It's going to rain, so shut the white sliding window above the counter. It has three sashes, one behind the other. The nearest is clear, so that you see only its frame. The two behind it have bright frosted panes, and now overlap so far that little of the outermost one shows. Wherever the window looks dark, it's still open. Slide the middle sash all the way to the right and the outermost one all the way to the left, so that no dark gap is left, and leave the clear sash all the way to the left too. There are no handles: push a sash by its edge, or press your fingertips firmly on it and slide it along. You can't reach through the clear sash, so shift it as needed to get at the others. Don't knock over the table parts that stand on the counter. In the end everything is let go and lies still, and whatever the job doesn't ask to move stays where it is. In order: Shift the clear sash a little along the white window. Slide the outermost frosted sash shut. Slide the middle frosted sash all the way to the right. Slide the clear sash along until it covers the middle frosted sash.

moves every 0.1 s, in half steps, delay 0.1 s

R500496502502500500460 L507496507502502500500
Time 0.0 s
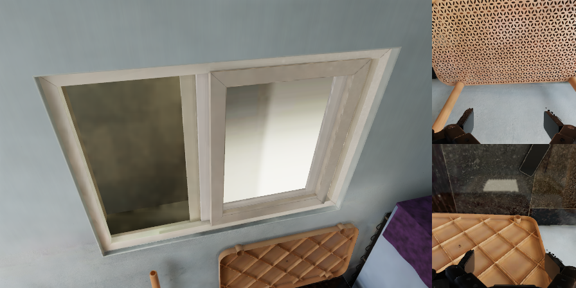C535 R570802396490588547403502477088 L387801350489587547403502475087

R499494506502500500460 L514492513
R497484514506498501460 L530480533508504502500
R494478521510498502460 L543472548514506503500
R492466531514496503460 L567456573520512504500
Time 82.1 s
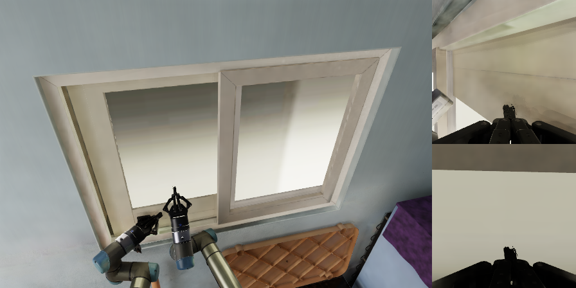C535 R458717475482433572403500475001 L441755470561500579421500561000

R590476520 L596484522
R600474522 L605486526
R604476521 L611486527
R600476520 L607486526
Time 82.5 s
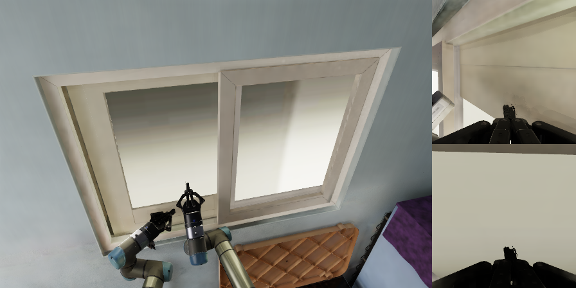C535 R474714479482433572403500475001 L457752473561500579421500561000

R580480518 L587490524
R563484519 L567492522
R536490515 L539496518
R523494517 L525498519
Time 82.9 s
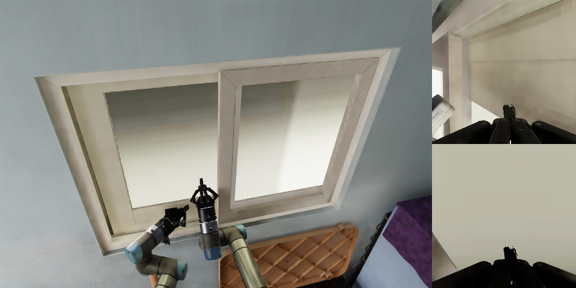C535 R486711482482433572403500475001 L470751477561500579421500561000

R506496511 L509500514
R500502510 L504500509
R495502505 L499500504
R493502505 L497500504
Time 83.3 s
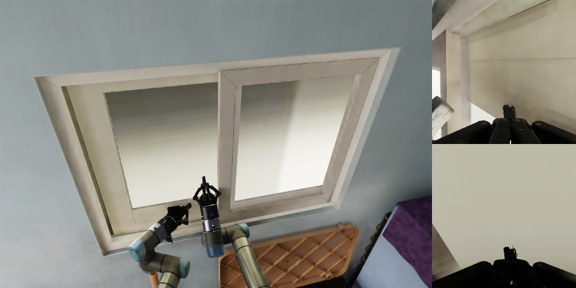C535 R489710484482433572403500475001 L473750480561500579421500561000

R493504503 L495502503
R493504503 L496502501
R492504500 L494502501
R491504502 L494502501
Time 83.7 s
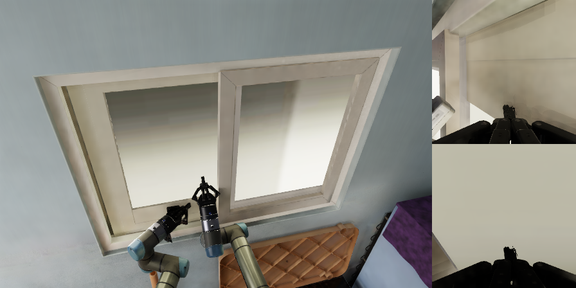C535 R488711484482433572403500475001 L472751480561500579421500561000

R493504503 L495502503
R497504504 L497502504
R497506504 L497502504
R497506504 L497502504
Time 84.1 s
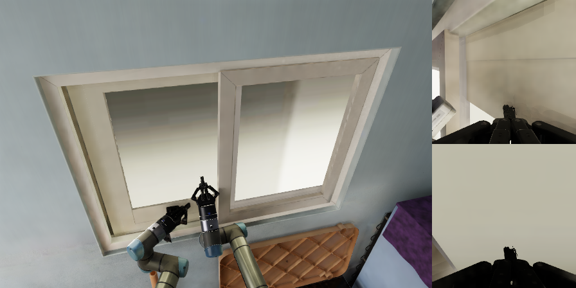C535 R487711484482432571403499475001 L472751480561500579421500561000

R497506504 L497502504
R497504504 L497502504
R497504504 L497502504
R497506504 L497502504
R499506504 L497502504
R499506504 L497502504
R499504504 L497502504
R499504504 L497502504
R499504504 L497502504
R497506504 L496502501
R495506503 L494504501
R491508502 L490504500
R487510502 L486504499
R485510501 L484502501
R484508501 L482502500
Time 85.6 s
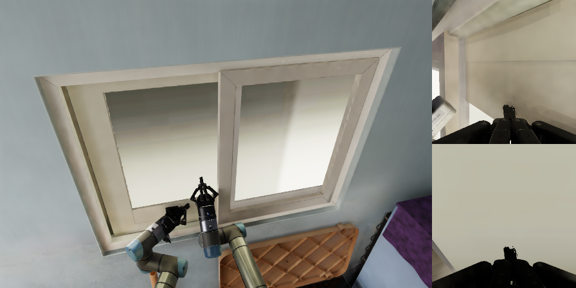C535 R486711484482432571403499475001 L471751480561500579421500561000

R484508501 L480502500
R481508502 L478502500
R483508503 L476502499
R483508503 L478504500
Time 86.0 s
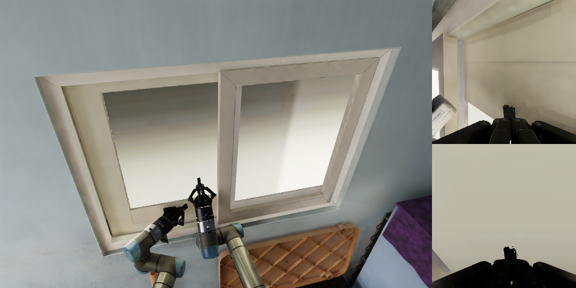C535 R483712483482432571403500475001 L468751479562500579421500562000

R483510503 L476504499
R483510503 L478504500
R481510502 L478504500
R483510503 L478504500
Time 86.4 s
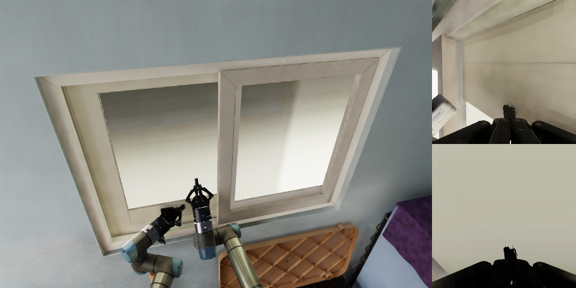C535 R480712483482432571403499475001 L465751478562500579421500562000

R483510503 L478504500
R483510503 L478504500
R481510502 L478504500
R481510502 L478504500
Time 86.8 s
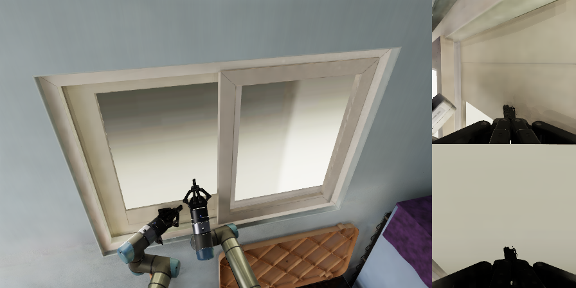C535 R478712482482432571403499475001 L463752478562500579421500562000

R482510500 L478504500
R500500500 L500500500
R500500500 L500500500
R510502502 L507496504
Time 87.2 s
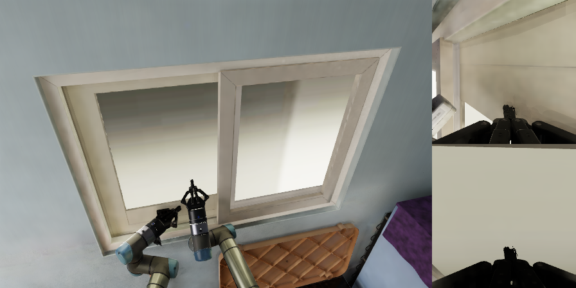C535 R476713482482433572403500475001 L461752477561500579421500561000

R504502501 L506496501
L505496503
L504500501
L507492504
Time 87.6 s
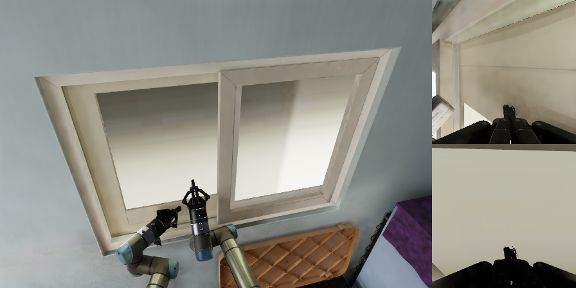C535 R477713482482433572403500475001 L461752477561500579421500561000

hold
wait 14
R504500491 L506502491
R506500481 L508502481
R514498454 L513500456
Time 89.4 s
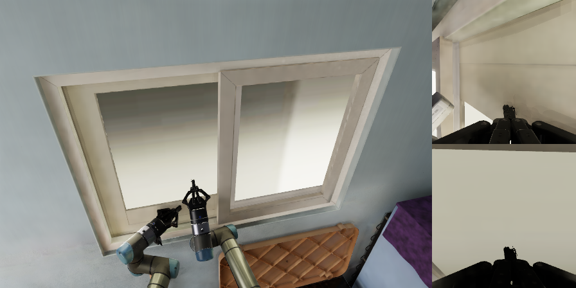C535 R477714481482433572403500475001 L462752477561500579421500561000

R520498433 L516494440
R537504428498500500500 L513494425502500500540
R552508437496500499500 L510494420502498500540
R580518467490500498500 L489492414500490500540
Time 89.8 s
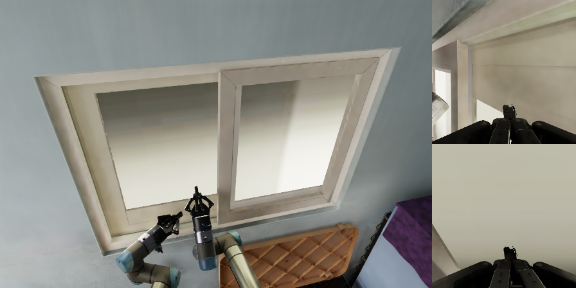C535 R482714471482434573403500476001 L464752467561500580420500561007

R598522489486500497500 L473488411500482500540
R628532512482500496500 L453486413500474500540
R643538519479500494500 L446486415502472500540
R660542525477500493500 L442486417502472500536
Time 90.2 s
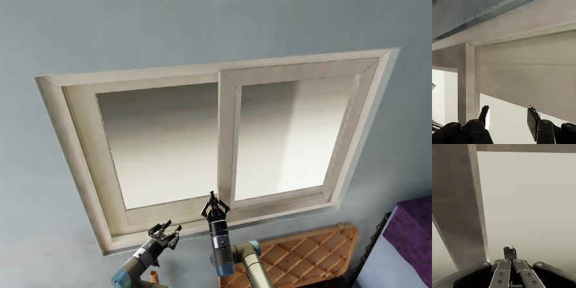C535 R502719470481441579403499476001 L458751451551501586414500551058

R662542525475498493500 L442486415502472500523
R662542527476498495500 L442486415500472500510
R662544527476500495500 L440486414500472500500
R662544527477500493500 L440488416500472500500
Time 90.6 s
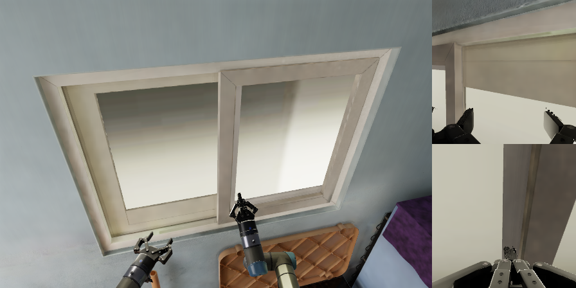C535 R531727475478455587403499475001 L447749436534500594406500534087

R664546525475500493500 L442488417500472498500
R664546525475498493500 L448490424500474500500
R662546527475500495500 L453490431500476500500
R664544527475500493500 L467492452500484500500
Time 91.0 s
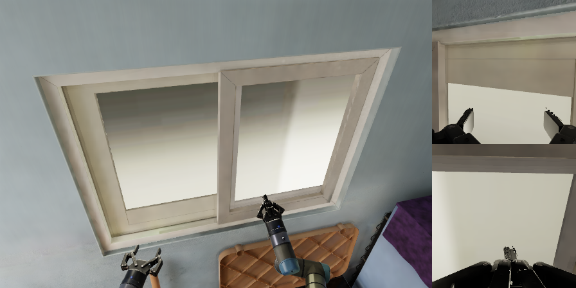C535 R561736480477470593403499476001 L436747422517500599401500517087

R662544527475500493500 L480494467500490500500
R662542525477500493500 L494498489
R663548529476500495500 L499498494
R663548529477500493500
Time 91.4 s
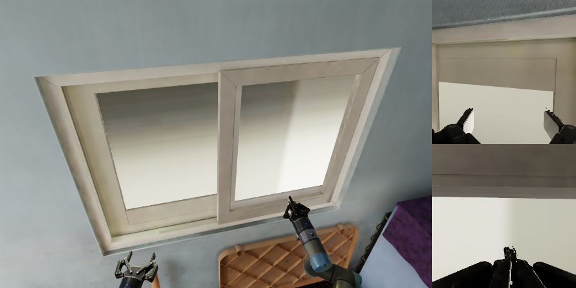C535 R591744484476486596403499476001 L432747416511500599401500511087

R665546530475498493500
R658544534479500494500
R653542540482500496500
R641540549491500496500
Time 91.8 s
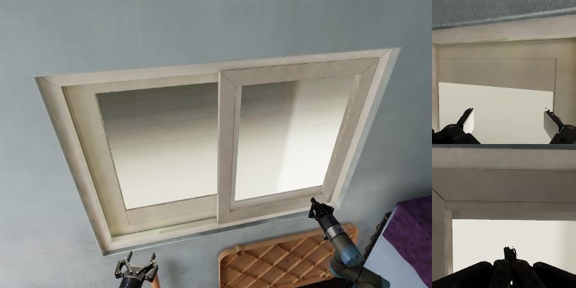C535 R617751489476499597403499476001 L432747416511500599401500511087

R638536553
R625532558
R618530561504500501500
R595524556506500501500
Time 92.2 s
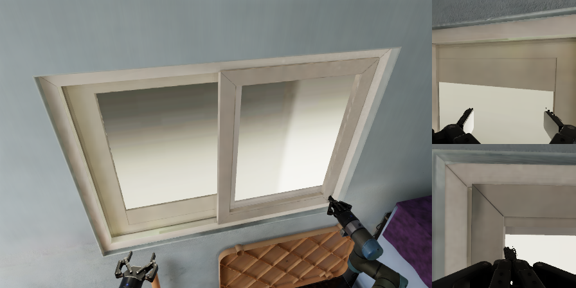C535 R645758499476503597403500476001 L432747416511500599401500511087

R579522551507500504500
R550516535
R534512525
R514506511
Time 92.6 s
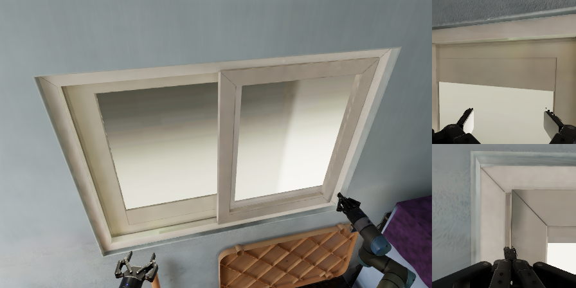C535 R658761508476500597403499476001 L432746416511500599401500511087

R505504505
hold
hold
hold
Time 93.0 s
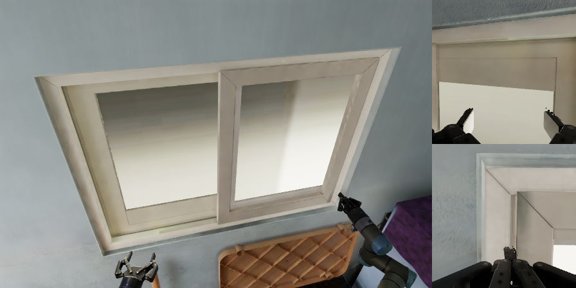C535 R660762508476500597403499476001 L432746416511500599401500511087

hold
R498500508
R497500516
R496500532
R494502542
R492502539
